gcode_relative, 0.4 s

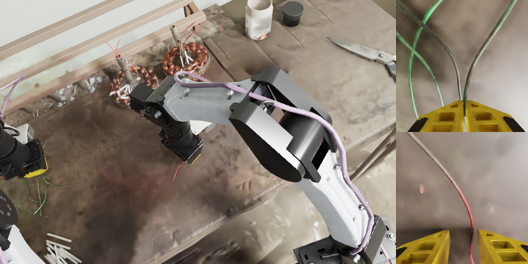R 333 9 12, 0 1 -100, -85 -53 0, 24. L 410 378 23, 0 0 -100, 13 -99 0, 1. Camera 1 3 714, 47 -5 -88, -30 -95 -10

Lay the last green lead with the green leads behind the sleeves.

T1 G91 G1 X-0.4 Y0.8 Z0.3 A0.0 B0.0 C0.0 S24.5
T2 G91 G1 X0.0 Y-0.1 Z1.6 A-0.3 B0.0 C0.1 S0.5
